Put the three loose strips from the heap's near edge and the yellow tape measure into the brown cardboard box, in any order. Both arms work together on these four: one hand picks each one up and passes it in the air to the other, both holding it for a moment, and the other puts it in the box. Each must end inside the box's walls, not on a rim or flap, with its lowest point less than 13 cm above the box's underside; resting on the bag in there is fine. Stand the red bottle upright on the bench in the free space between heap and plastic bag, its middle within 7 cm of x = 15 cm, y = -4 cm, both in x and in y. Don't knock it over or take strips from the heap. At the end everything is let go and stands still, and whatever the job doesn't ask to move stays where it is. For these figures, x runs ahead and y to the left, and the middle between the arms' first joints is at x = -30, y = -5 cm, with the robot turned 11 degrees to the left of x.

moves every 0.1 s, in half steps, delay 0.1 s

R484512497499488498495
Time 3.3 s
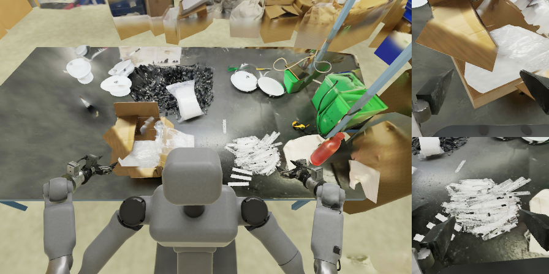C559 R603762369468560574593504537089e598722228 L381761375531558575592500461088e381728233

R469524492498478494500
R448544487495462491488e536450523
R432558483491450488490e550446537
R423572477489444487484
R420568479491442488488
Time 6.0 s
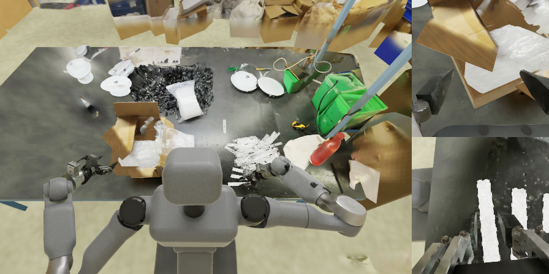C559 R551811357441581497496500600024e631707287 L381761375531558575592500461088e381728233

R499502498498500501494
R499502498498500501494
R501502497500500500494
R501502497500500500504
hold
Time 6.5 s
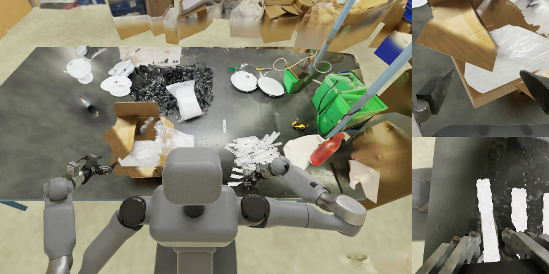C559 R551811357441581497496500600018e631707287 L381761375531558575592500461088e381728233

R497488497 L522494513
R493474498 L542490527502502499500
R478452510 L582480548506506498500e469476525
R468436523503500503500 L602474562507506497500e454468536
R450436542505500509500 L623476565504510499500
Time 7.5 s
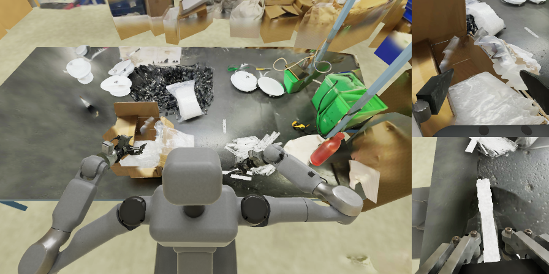C559 R534794369434575499497500600018e631707299 L421751400542550576587500451088e361720258

R438452568506500511500 L634516523504548499485
R435452567506500511500 L629524514504554500489
R436452569506500511500 L615532504504556500484
R435452567506500511500 L608536498503558501489
R437452566506500511500 L599540497501558502484
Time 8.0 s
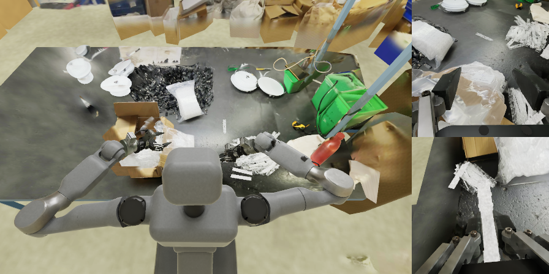C559 R518783385427568501498497600018e629706316 L456755403573546550555504417068e351710291

R438452564504500511500 L599538497503558501488
R446458556503500509500 L592538500503552501484
R456464548505500507500 L589536499503550503489
R465470539504500505500 L566528501503538501490
R471474532504500505500 L544520505503526501494
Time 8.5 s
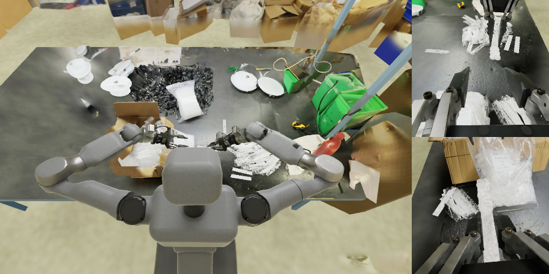C559 R505774397422563502499495600018e624705330 L481763400588546511509507401047e356703327

R484484519 L517512506501512502500
R493490509 L506504504
R498492505
R498492505
R497492503
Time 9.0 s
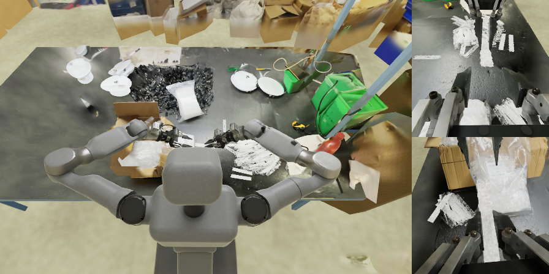C559 R502772400421561503499494600018e623705333 L485765400588547504500507400043e360702336

R499494503
R499496503
hold
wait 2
L517508500
L537518501
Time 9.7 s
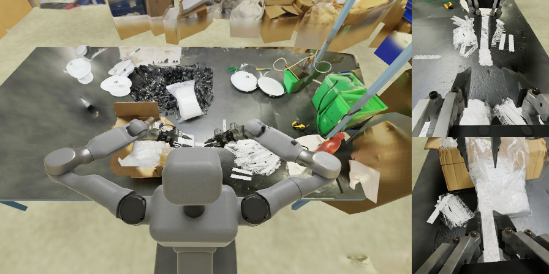C559 R502772400421561503499493600018e623705333 L486765401588547504501507400043e360702336

L544522498500500500493
L540522498500500500493
L522512496500500500470
L509504495500502500473
L501500497500500500481
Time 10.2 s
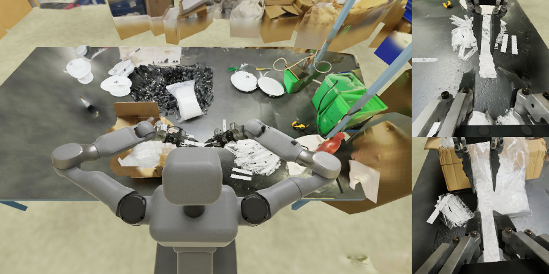C559 R502772400421561503499493600018e623705333 L494769401588547504501507400025e363703342

L500500500500500500493
L500500500500500500493
L499500498500500500493
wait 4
R502500499500500500519
R502500499500500500519
R521486499500500500515 L477488500
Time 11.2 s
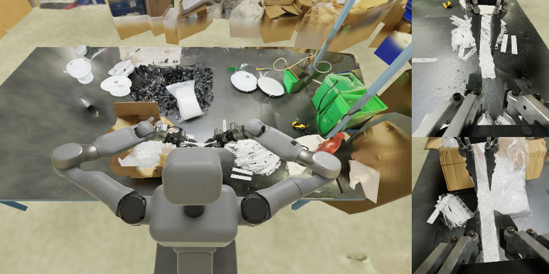C559 R502771400421561503499493600026e623705332 L494769400588547504501507400018e362703341

R541470495500500500505 L453478500
R577484482499506496500 L418462514500482500490
R600506465497508491500 L392454519498466501490
R607540443495510487500 L393454521497452499504
R602558434495510487500 L406462522497444499500
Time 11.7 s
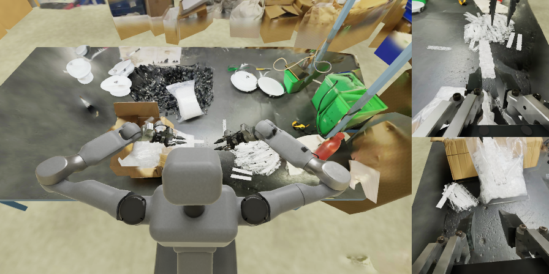C559 R518770395424565505502494600036e628705319 L475762403586547518518506402018e355704323

R598570425493510486500 L415466517496444500490
R597570428493510486500 L416466516496444500490
R596570426493510486500 L417464518498444501504
R597570428493510486500 L415466519496444501500
R591566430491510488500 L415464519496444500500
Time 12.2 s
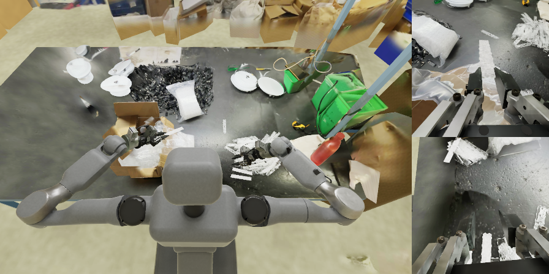C559 R544787379434575508509497600036e631708294 L450755410565550558566502425018e350709294

R586564434493510488500 L414464521498444501490
R566550448495508491500 L416472521496444501490
R543534461494506496500 L417476523494444502504
R522516479 L424504526485448506500
R507506491 L433528531477452506500
